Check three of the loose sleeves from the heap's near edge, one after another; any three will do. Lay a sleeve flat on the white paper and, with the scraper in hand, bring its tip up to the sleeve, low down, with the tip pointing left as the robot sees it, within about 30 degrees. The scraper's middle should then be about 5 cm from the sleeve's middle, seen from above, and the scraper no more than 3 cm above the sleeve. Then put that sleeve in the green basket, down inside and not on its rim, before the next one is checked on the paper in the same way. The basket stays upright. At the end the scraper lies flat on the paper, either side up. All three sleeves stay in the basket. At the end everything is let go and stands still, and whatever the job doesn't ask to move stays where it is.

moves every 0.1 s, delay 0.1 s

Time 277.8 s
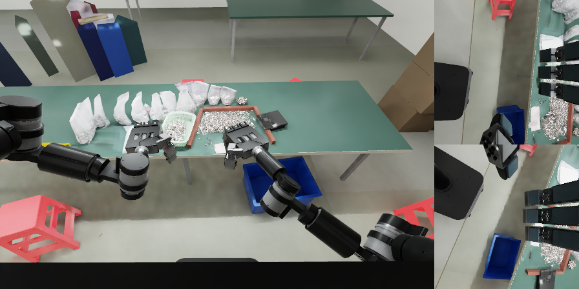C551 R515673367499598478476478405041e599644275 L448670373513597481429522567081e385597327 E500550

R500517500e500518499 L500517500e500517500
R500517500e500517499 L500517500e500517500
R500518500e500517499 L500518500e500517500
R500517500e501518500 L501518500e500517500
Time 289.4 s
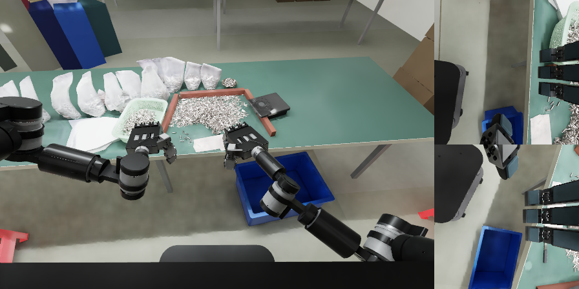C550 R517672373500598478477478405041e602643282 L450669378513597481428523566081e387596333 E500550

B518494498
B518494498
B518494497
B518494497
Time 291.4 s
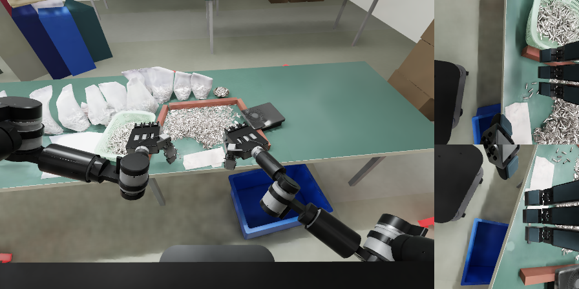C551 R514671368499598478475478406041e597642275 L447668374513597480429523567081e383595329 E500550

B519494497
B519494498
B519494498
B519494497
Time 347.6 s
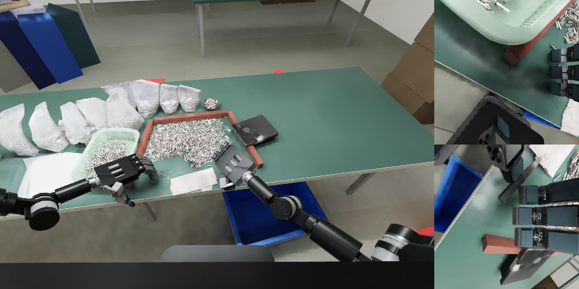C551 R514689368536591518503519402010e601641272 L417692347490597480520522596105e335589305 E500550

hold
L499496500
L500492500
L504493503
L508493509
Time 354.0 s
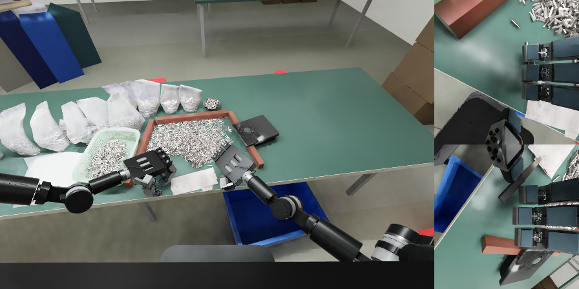C551 R514689368536591518503519402010e601641272 L443690352490597480520522595029e346596312 E500550

L504495495
hold
hold
hold
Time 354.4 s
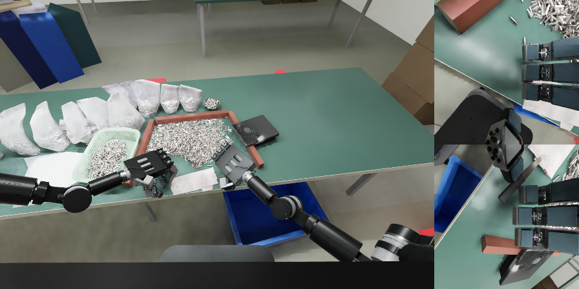C551 R514689368536591518503519402010e601641272 L444688351490597479520522595029e346596312 E500550

L506500501500497500500
L511501502500493500500
L524501504499484499500
L535502505499477499500
L544503505498472499500
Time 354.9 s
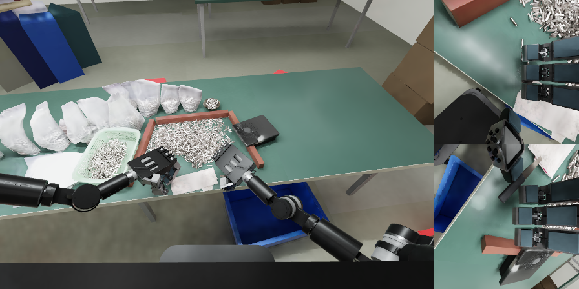C551 R514689368536591518503519402010e601641272 L450689354492598480503521598029e353601313 E500550

L549503505498468499500
L546503503499471499500
L542503502499475499500
L529506501499483499500
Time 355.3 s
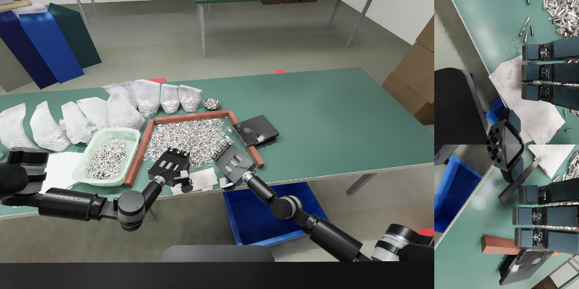C551 R514689368536591518503519402010e601641272 L470690357504597478457522588030e381618311 E500550

L517510500499491499500
L506512501500496500500
L502512499e505507491
L499501488500500500520
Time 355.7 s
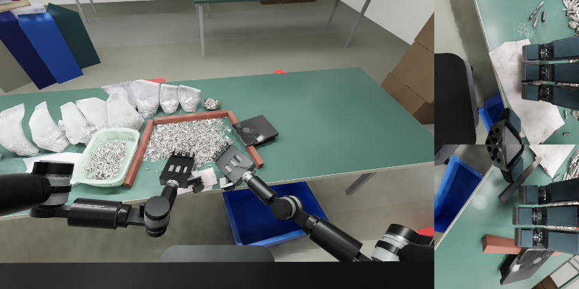C551 R514689368536591518503519402010e601641272 L474694357506597478450522584030e392623306 E500550

L497490476500500500520
L496489476500500500524
L497491479500500500519
L496493482500500500524
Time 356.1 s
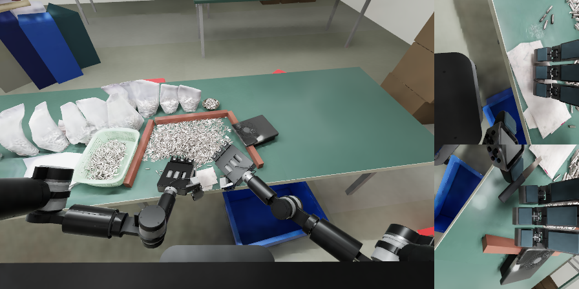C551 R514689368536591518503519402010e601641272 L474691349507597477450523584066e391625304 E500550

L497494482500500500518
L498495487500500500523
L499497492500500500519
L499498497500500500505
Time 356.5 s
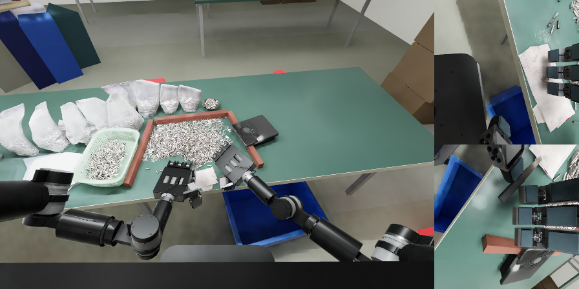C551 R514689368536591518503519402010e601641272 L473688342507597478450523584107e390626302 E500550

hold
hold
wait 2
L499493500
L498486500
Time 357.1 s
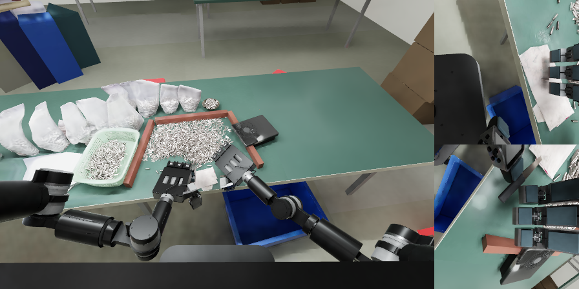C551 R514689368536591518503519402010e601641272 L473687341507597477450523584105e388625303 E500550

R494500500 L478488494
R487501500 L458491489
R470502499 L450493488
R456503498 L450494488
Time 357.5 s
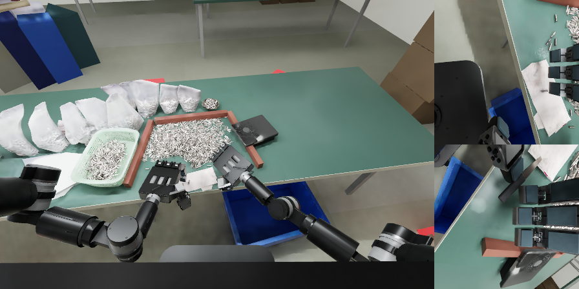C551 R511690368536591518502518402010e597640273 L461682338507597477450523584105e379623304 E500550

R448502497 L464496491
R446502498500499501500 L478497495
R457501498 L490498498
R471500499 L498500499
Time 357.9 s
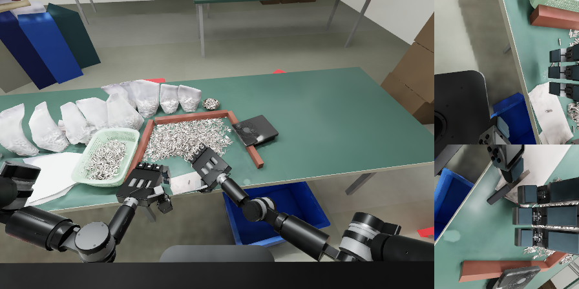C551 R488692366535592517503517402010e579635278 L448680335507597478450523584105e367620304 E500550

R482501500
R489502499
R492503499
R493503499
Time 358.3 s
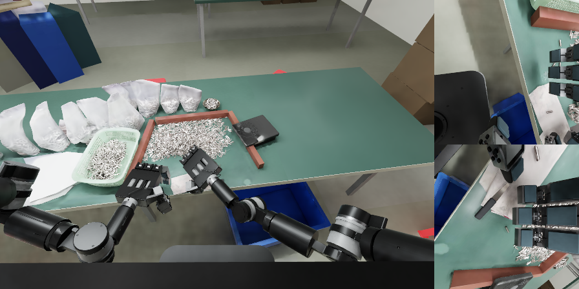C550 R483693366535592517503518402010e573633280 L448680335507597477450523584105e367620304 E500550

R495501500
hold
hold
hold
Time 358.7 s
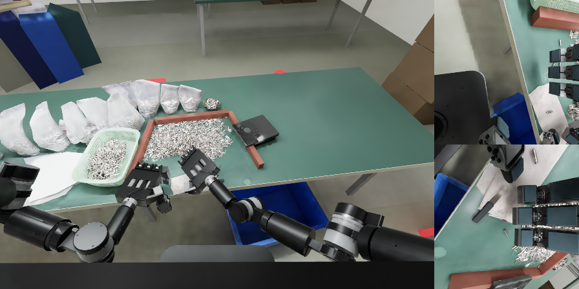C550 R482693366535592518503518402010e572632280 L448680335507597477450523584105e367620304 E500550

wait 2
R507498500
R514496499
R528497501495499510509
R538500502490498519509
R543503505490497519510
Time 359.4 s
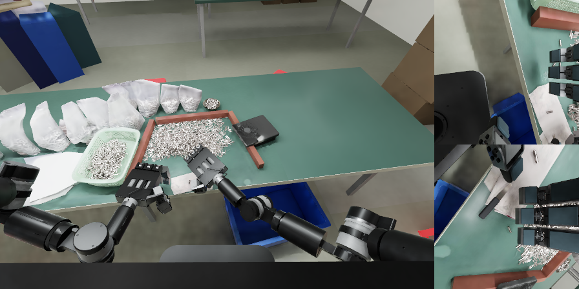C550 R491691366520597512503511401018e586636282 L448680335507597477450523584105e367620304 E500550

R541504506490497519510
R528507505494498511500
R515509505498499504500
R504505501
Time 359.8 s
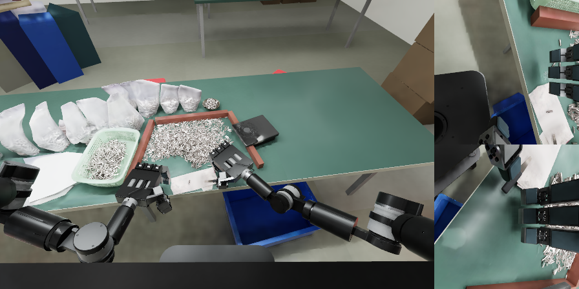C550 R502693368501600501504501400027e605636290 L448680335507597477450523584105e367620304 E500550

R502501502
hold
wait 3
R500502500499500501500
R500504500498499503500
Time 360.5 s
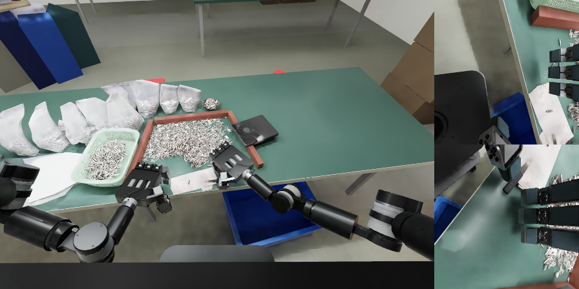C550 R502694367499600500505500400027e606636291 L448680335507597477450523584105e367620304 E500550

R500506501
R501507503500500501500
R500507501e494502495
R500506500e493503492
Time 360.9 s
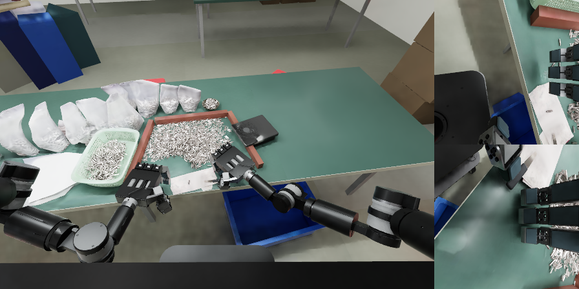C550 R503697369496600499506499400027e606635292 L448680335507597477450523584105e367620304 E500550

R500504500
hold
hold
hold
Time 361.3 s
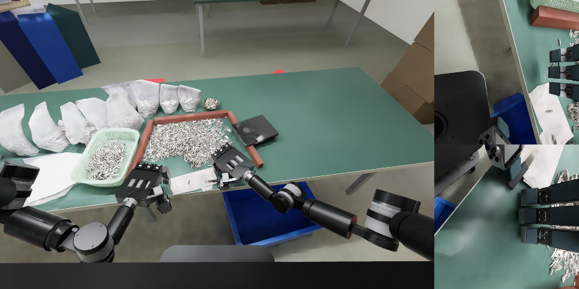C550 R502697368496600500506500400027e604636291 L448680335507597477450523584105e367620304 E500550

hold
R500500500501499500500
R500500500503499500500
R501501500504500500500
R500501500503500500500
R499502499
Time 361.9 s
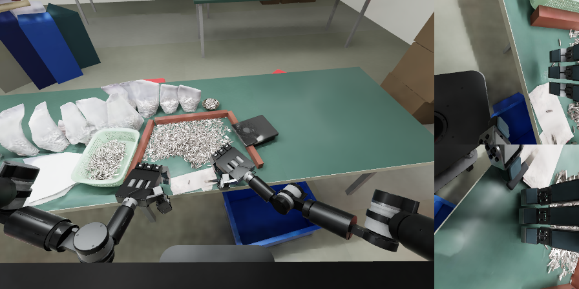C550 R502697369495600503506503400027e604636291 L448680335507597477450523584105e367620304 E500550

R499502499498500500500e497502493
R500502499497500500491e498502493
R501503499498499499491
R500502499497499500500
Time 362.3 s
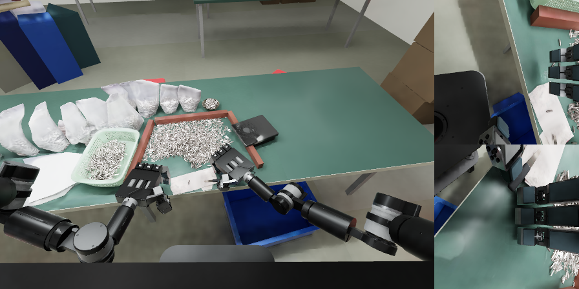C550 R502698368496600500506501400018e603637289 L448680335507597477450523584105e367620304 E500550

R500502499496500500500
R500502499497500499492
R500502499497500499492
R501502499496500500500
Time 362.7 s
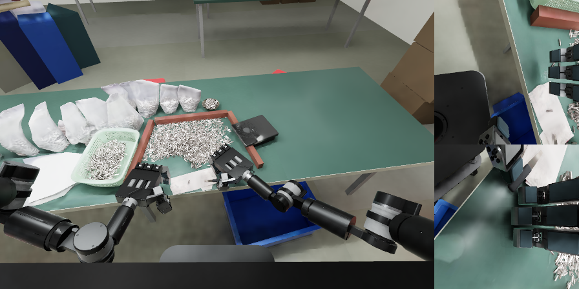C550 R501699367497600495507495400009e603636290 L448680335507597477450523584105e367620304 E500550

R501502499496500500500
hold
R500501500498500500500
hold
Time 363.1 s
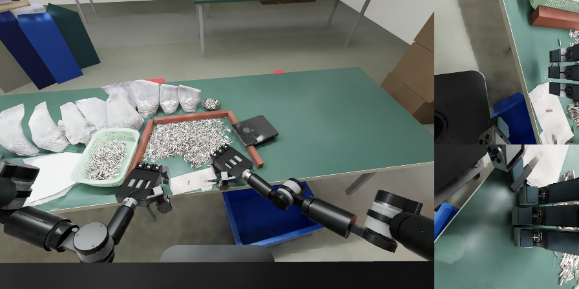C550 R501699367496600491507491401008e603636291 L448680335507597477450523584105e367620304 E500550

hold
R500498500
R500495500
R501493500
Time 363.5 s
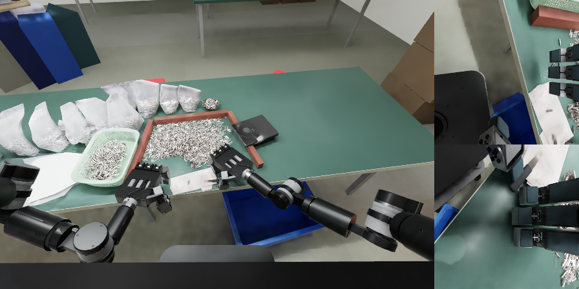C550 R501699367496599490507490401008e604636291 L448680335507597477450523584105e367620304 E500550

R500492500
R500493500e501502495
R500493500
R501497500
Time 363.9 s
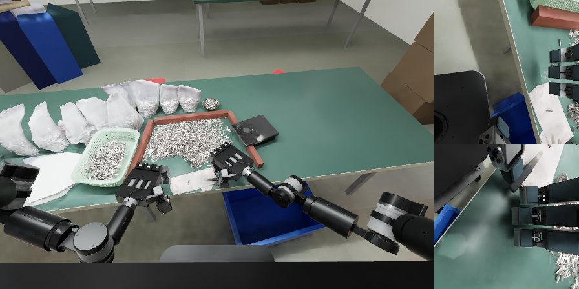C550 R501695367496599489507490401008e605636290 L448680335507597477450523584105e367620304 E500550

hold
hold
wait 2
R493500500500500498500
R486500500500500496500
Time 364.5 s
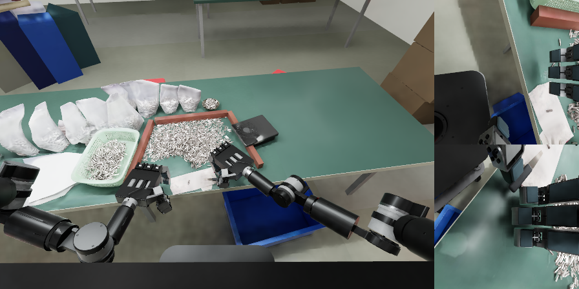C550 R502696367498599489506490401008e602636289 L448680335507597477450523584105e367620304 E500550

R478499498500501494500
R472499498500502493500
R475499498500501496500
R480501497500500497500
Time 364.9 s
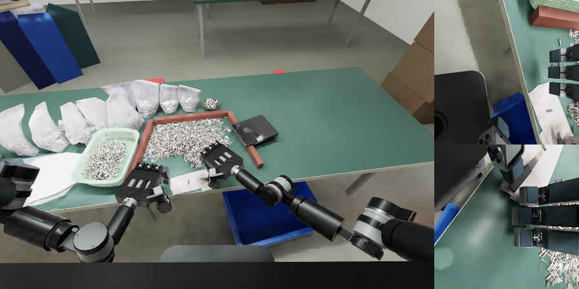C550 R491695366506599490504490401008e592636287 L448680335507597477450523584105e367620304 E500550

R486502498
R488501498500500499500
R494501499
R498500499
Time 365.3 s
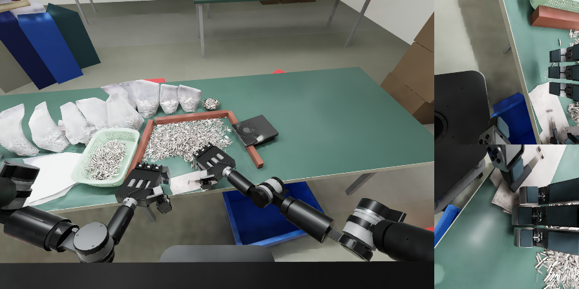C550 R487696366509599490503489401008e586635286 L448680335507597477450523584105e367620304 E500550

hold
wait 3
R503500504
R505499507
R509499511
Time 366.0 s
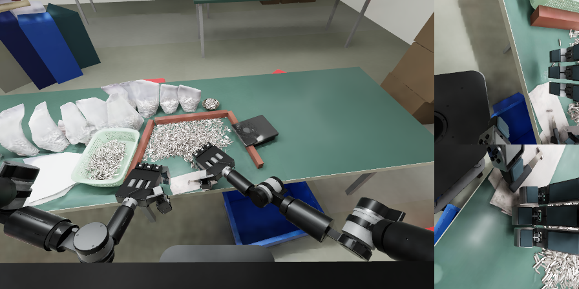C550 R488696367509599490504490401008e586634287 L448680335507597477450523584105e367620304 E500550

R511500514
R509502513500499500500
R507502509
R505504506
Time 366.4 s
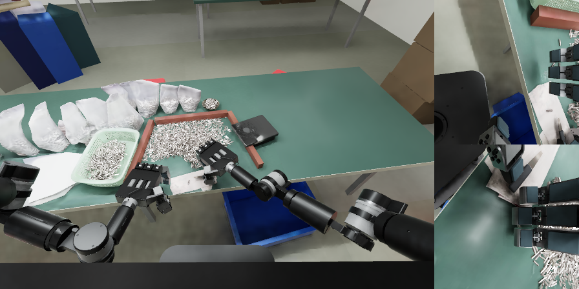C550 R491696372509599490505490401008e589633292 L448680335507597477450523584105e367620304 E500550

R502506503
R500503501
hold
hold
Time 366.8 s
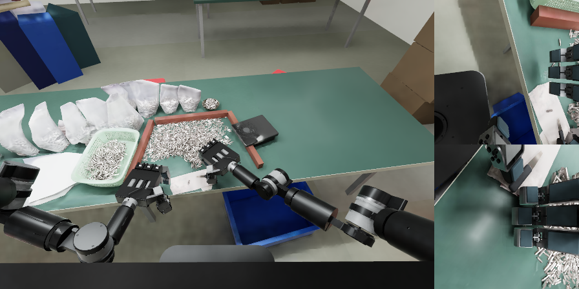C550 R493698373510599490504490401009e590633293 L448680335507597477450523584105e367620304 E500550

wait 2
R500500500501500501500
R500499500503500501500
R501498500504500500500
R500499499504500500500
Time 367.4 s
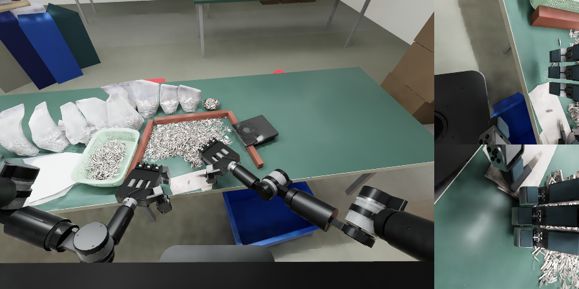C550 R492697373508599493504492400008e590633293 L448680335507597477450523584105e367620304 E500550

R500499499505500500510
R500498500505499500510
R500498500505499500500
R500498500505500500500
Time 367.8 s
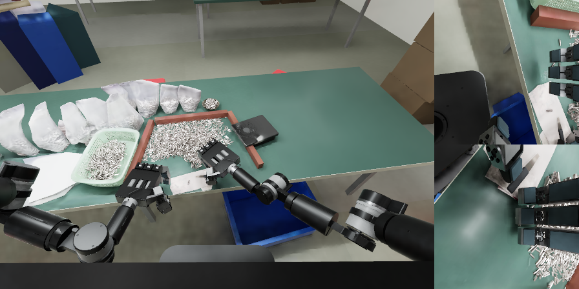C550 R492696373508600501505501400017e589634290 L448680335507597477450523584105e367620304 E500550

R500498499505500501500 L506501502
R499498499505500501500 L511501504
R500499500505500500509 L524502509
R500498499505499500509 L535503513
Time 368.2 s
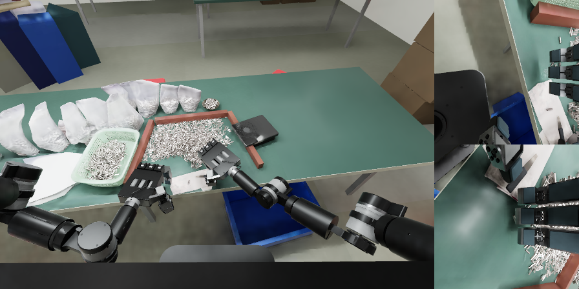C550 R492695373508599507505507400021e589635289 L451681336506597477450523583105e370621304 E500550

R500493499504499499500 L543503515
R501490500503500498500 L547504517
R504483498502501497508 L536508510
R507476496502501496508 L523511503
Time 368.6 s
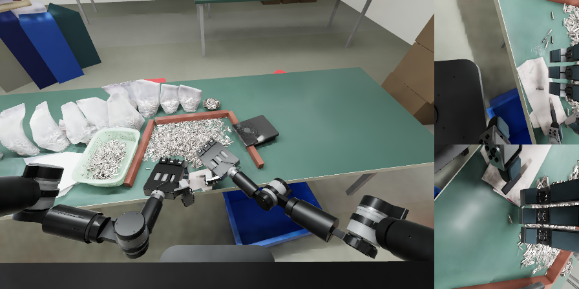C550 R492690373512598514506513401033e592636285 L471683343507597478450523584105e385624304 E500550

R520479485500500497514 L510512499
R532483475500500499513 L502512496
R542482468500501499519 L500507497
R548480464500500499517
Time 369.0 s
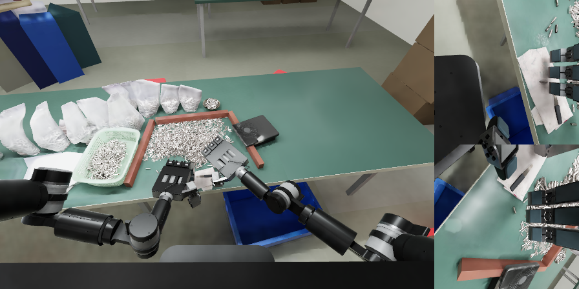C550 R502681365515598515506514401054e601640276 L472688343506597478450523583105e389625303 E500550

R545483467499500499521
R540485470499500499516
R527491479
R516495488
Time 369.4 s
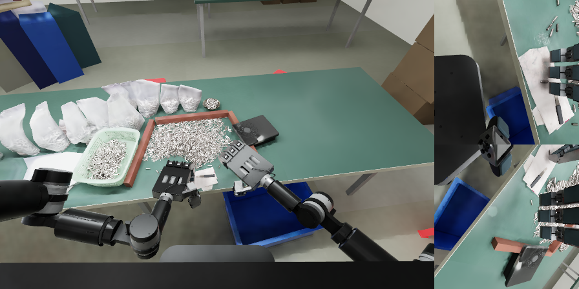C551 R521673351516598514506514401080e617641260 L472688343506597478450523584105e389626303 E500550

R507498494
R502499499
hold
hold
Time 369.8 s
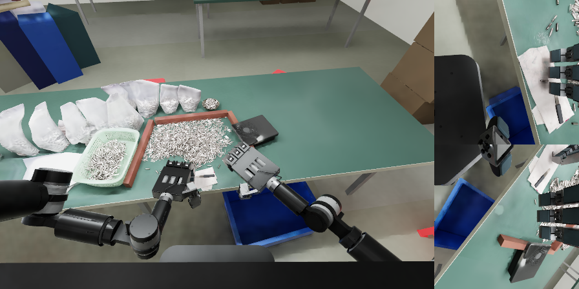C551 R522672350516598515506514401080e620641258 L472688343506597478450523583105e389626302 E500550

hold
L500501496
L501502492
L501505494
L501508496
L500509498
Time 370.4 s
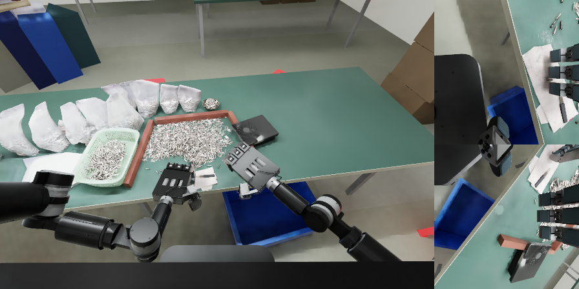C551 R522672350516598515506514401080e620641258 L472690340506597478450523583105e390627301 E500550

L500508499
L500504500
L500500500
L501499507500500501493
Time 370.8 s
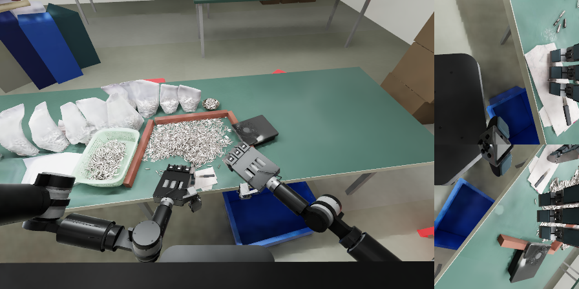C551 R522672350516598515506514401080e620641258 L472692341507597478450522584105e390627300 E500550

L501499514500500501493
L500500514500500500493
L500500511500500500491
L500500510500500500495
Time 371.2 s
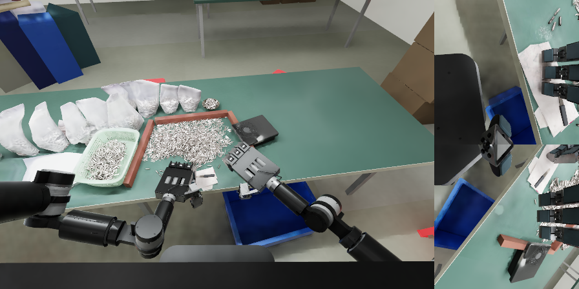C551 R522672350516598515506514401080e620641258 L474691345506597478450523584088e391626302 E500550

L500501511500500500492
L500503511500500500494
L500504510500500500492
L499504509500500500494
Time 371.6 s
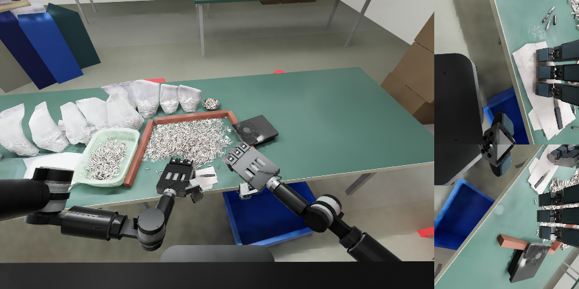C551 R522672350516598515506514401080e620641258 L474692349506597478450522584070e391625303 E500550

L499505509500500500492
L499504508500500500494
L499503507500500500492
L499504507500500500494
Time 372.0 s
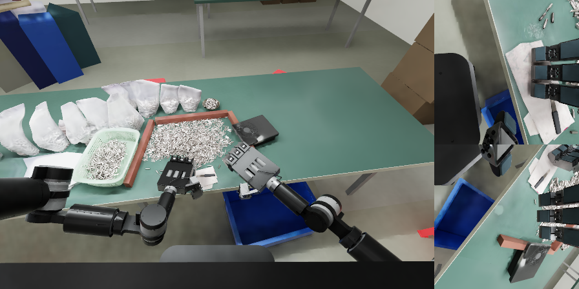C551 R522672350516598515506514401080e620641258 L473694353506597478450522584053e391624304 E500550

L499503508500500500493
L499503508500500501493
L499504508500500501492
L499502506500500500494
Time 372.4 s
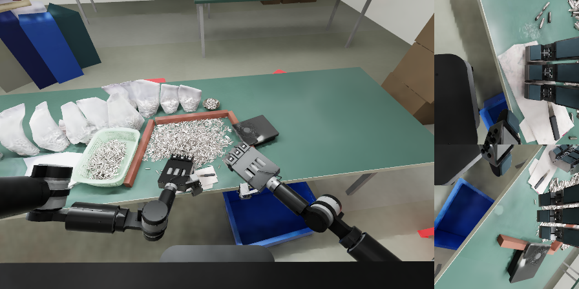C551 R522672350516598515506514401080e620641258 L473695356506597478450522584036e391624305 E500550

L499499503500500500492
L499494501
L500490501
L496487501
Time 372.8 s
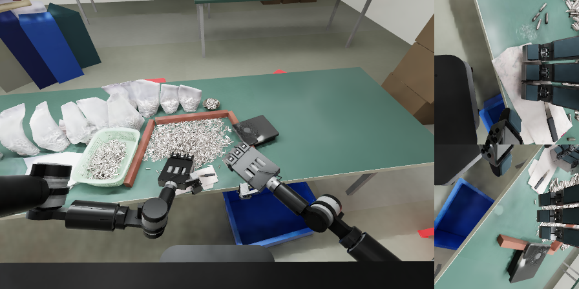C551 R522672350516598515506514401080e620641258 L473694357506597478450522584029e390623306 E500550

L491485501
L488487502
L487490503
L492495502
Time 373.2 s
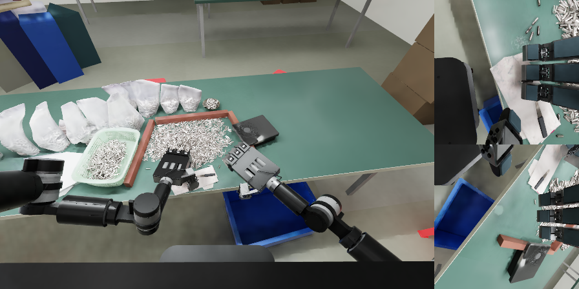C551 R522672350516598515506514401080e620641258 L469688358506597478450522584029e386621308 E500550

L498499501
hold
hold
L494497502
L489493504
